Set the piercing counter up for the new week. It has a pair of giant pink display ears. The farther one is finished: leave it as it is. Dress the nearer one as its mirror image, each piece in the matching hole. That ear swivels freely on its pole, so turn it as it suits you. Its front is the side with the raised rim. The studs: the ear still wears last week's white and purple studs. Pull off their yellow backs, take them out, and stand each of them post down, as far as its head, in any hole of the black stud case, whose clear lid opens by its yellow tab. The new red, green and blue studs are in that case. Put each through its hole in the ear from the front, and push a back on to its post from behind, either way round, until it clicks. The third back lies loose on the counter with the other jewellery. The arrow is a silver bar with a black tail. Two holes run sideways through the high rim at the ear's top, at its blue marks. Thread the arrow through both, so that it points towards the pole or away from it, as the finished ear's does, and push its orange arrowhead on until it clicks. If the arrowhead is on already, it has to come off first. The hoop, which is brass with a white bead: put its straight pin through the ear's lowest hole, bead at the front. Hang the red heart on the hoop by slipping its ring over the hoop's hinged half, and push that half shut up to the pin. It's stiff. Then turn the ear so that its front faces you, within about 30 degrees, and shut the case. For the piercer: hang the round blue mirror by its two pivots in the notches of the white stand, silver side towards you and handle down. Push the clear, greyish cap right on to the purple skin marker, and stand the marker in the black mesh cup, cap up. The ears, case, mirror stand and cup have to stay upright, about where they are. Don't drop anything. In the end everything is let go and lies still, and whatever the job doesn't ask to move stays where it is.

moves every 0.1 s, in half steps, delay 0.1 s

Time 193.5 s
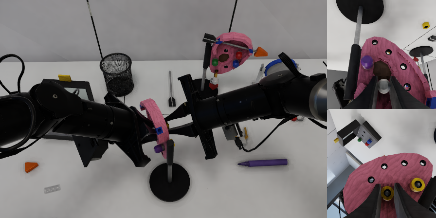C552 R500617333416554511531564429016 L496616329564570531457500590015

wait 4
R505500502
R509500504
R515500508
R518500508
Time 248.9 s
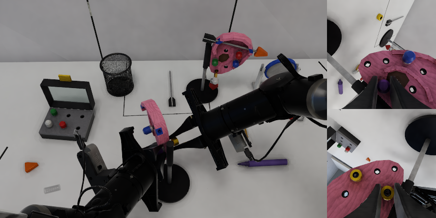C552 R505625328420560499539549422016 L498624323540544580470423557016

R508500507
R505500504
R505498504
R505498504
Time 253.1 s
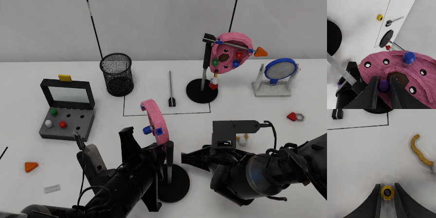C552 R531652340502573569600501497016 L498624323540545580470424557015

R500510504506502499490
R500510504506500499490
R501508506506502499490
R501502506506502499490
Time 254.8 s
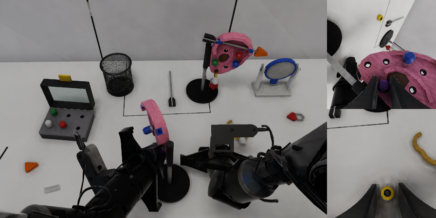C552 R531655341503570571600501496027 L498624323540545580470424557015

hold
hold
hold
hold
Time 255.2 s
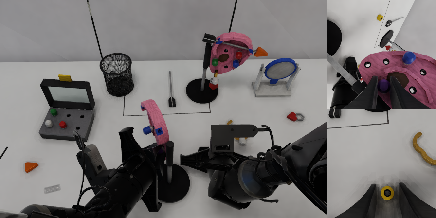C552 R531655341502570571600501496028 L498624323540545580470424557015

R516464505503498501500
R534426513
R556430520506496503500
R573452522507496505500
R583476519506496506500
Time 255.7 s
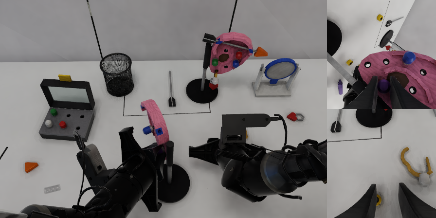C552 R537646343501569573600501498028 L498624323540545580470424557015

R552486513503496505500
R546484498498490508500
R554482482492486511500
R556484477490486512500
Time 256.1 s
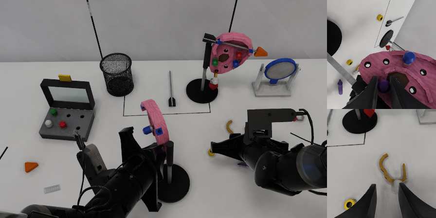C552 R548644344496569573600504501028 L498624323540545580470424557015

R509466479488478511500
R465446480482468509500
R432422479482462505500
R420406482482462500500
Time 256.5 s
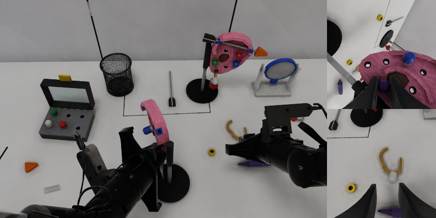C552 R549639339482574565598511514028 L498624323540545580470424557015

R422394473485464497500
R427388462487464493500
R445384448488468490500
R459382440489470488500
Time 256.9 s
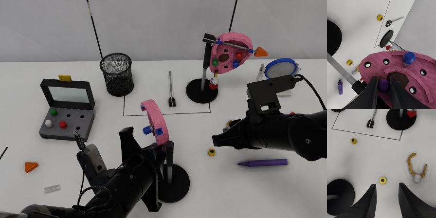C552 R536623335471580553594512533028 L498624323540545580470424557015

R457384441490474485500
R449384443492478484500
R437408463494488485506
R433430481496496488506
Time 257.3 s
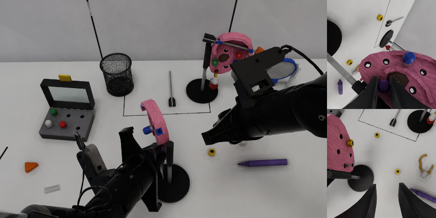C552 R527604326470585544588507547029 L498624323540545580470424557015

R430450496498500492500
R425470504499502494500
R423480505503504496500
R427484507504504498500
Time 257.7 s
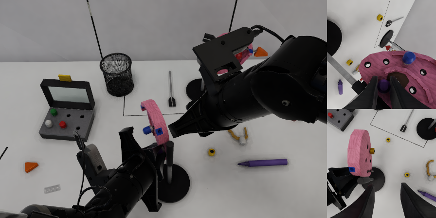C552 R515597325473586543588503548034 L498624323540545580470424557015

R442486506504506498500
R456494510504504498506
R465500512503504501506
R470504512
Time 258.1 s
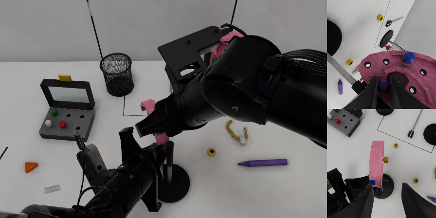C552 R505597325475586545588501547038 L498624323540545580470424557015

R473502510
R473498510504502503500
R476494510506502503500
R476494510506502503500
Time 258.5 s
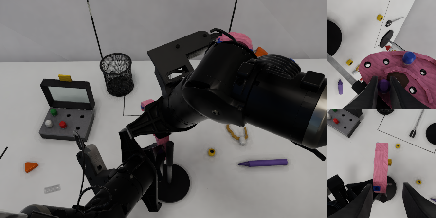C552 R502599326477586545589500545039 L498624323540545580470424557015

R477494512
R476494510
R482490509
R488488507
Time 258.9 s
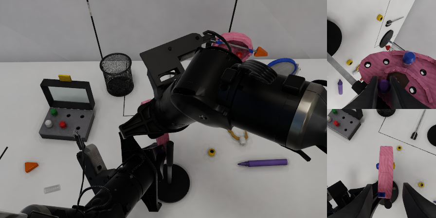C552 R499601327477586546589500545039 L498624323540545580470424557015

R491488505
R491488505
R491488505
R493490504
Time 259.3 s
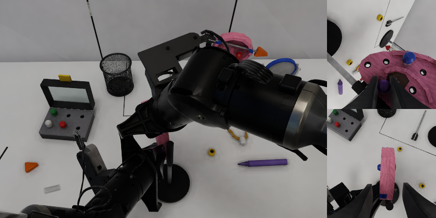C552 R498600327477586546589500545039 L498624323540545580470424557015

R496494502
hold
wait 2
R499510507500504500500
R498518513500508500500
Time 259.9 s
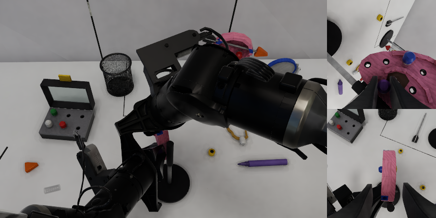C552 R498599328476585547590500545039 L498624323540545580470424557015

R497522515500510500500
R497520515500510500500
R498512510500508500500
R499510507
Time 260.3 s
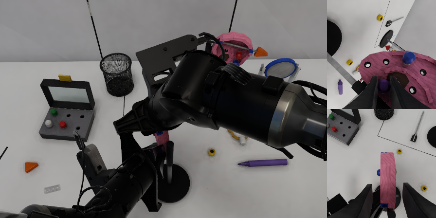C552 R497603330479585548592500540039 L498624323540545580470424557015

R499510507
R498512510
R498514510
R501512506
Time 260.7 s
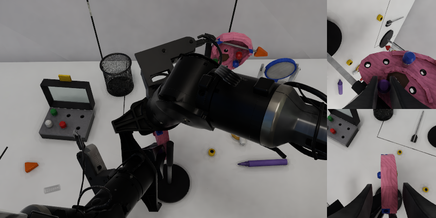C552 R496604331479585549592501539039 L498624323540545580470424557015

R505506504
R506504503
R506504503
R508504502
R508504502
R506504503499502498477
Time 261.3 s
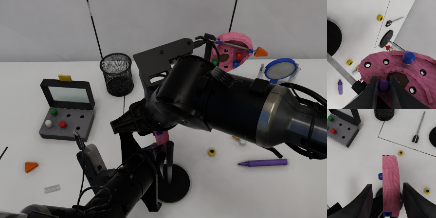C552 R496605331478585549592501539039 L498624323540545580470424557015

R505504504499500498477
R504504503499500498489
R500502500500500500495
R500502500500500500495
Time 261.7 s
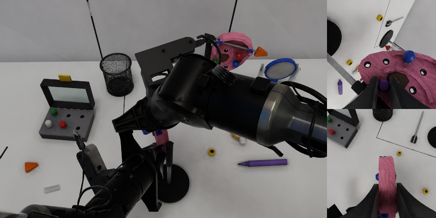C552 R496605332479585549592501539021 L498624323540545580470424557015

R500504500497500499495
R500504500497500499505
hold
L496500500501506502490
L491498500499512503490
L489500497499512503490
L487500493498510501490
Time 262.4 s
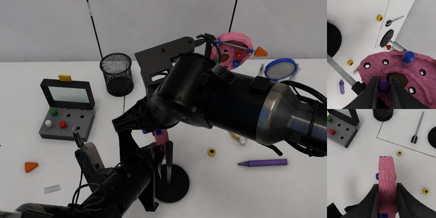C552 R496605332479585549592500539021 L497624323542545579473423558015

L485500492500506500490
L484500491
L484500491
L485500492
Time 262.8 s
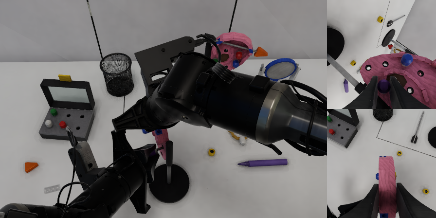C552 R496605332479585549592501539021 L494624322544546577476423559015

L485500492
L485500492
L485498492
L489496497
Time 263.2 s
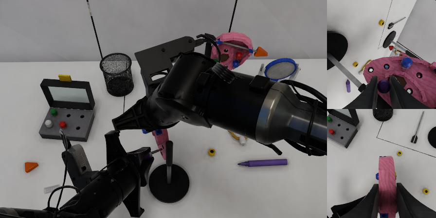C552 R496605332479585549592501539021 L491625320544547577476424560015

L496496500
L499494503
L499494503
L501494502
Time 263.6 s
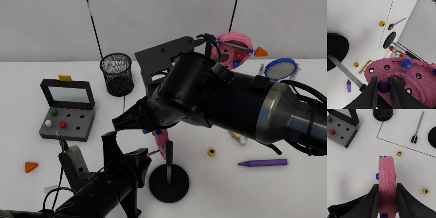C552 R496605332479585549592501539021 L490624320544547577476424560015

L501496502
hold
hold
hold
hold
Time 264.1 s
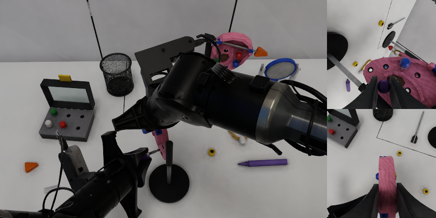C552 R496605332479585549592501539021 L490624320545546577475424560015

hold
hold
hold
R500500500500500500515 L473502501504504512490
R500500500500500500515 L446504501508510523490
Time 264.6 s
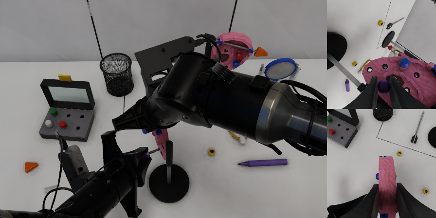C552 R496605332479585548592501539024 L490624320544545577475423559015

R500498500501500502509 L438506508512514535490
R500490500 L445510511514518543490
R510468481 L458512511511520542490
R518446461 L464512510509520538490
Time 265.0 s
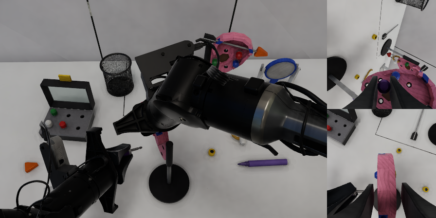C552 R497607332481586547592500539035 L480624323541547578492416554015

R521436450504498503500 L470512507507518535490
R533460439 L472512508506516533490
R547486434500496500500 L475512509506516533490
R554504435500496500500 L476512510506514533490
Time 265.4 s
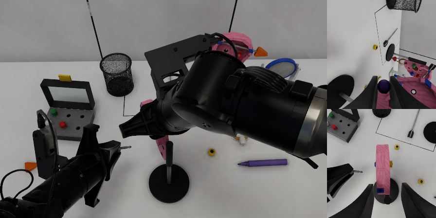C552 R502599324479585548592501539035 L474625325539550578512414549015

R551524448503492501500 L476510515506516533490
R544538459505488504500 L479510520505516536490
R536544470506488506500 L484508520506516533490
R524552490506486508500 L489504526506516533490
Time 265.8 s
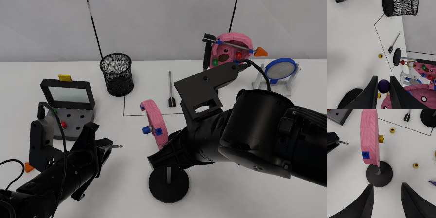C552 R512605314479587545591501541035 L469627328535553577530416544015

R517560511506486508500 L490506532505516531490
R512564523506484508500 L491508534504516532490
R510566527507484510500 L489512535504516532490
R509570529508486511500 L488512536503516535490
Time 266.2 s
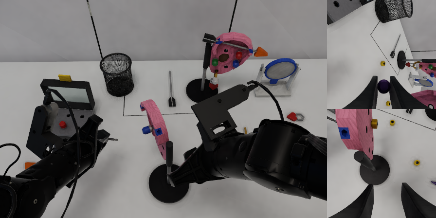C552 R517616315473585545588503547035 L467626333532555577547420537015

R510572531508488514500 L488514536503516535490
R509568538509492513500 L486512537503516535490
R508564545512494514500 L484514538502516533490
R506560549514494513500 L483514536502516533490
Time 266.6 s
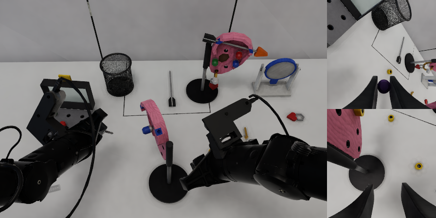C552 R520630320467583546586507550035 L464627339528558577563428531015

R508554557516496509495 L481514537502516533490
R511550562520498508495 L479514536500516534490
R515546567521502505500 L479512536499516532490
R530542568522508502500 L476512536499518532490
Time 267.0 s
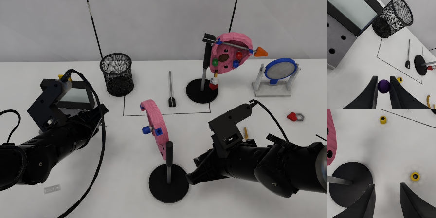C552 R523640329463578550585508551031 L460628345524560576576440524015

R539538565522510499500 L474514536499518532490
R545536562522510495500 L473514535499518532490
R529520541517506498500 L464516539497520538490
R512506523511502499500 L456516546498522542490
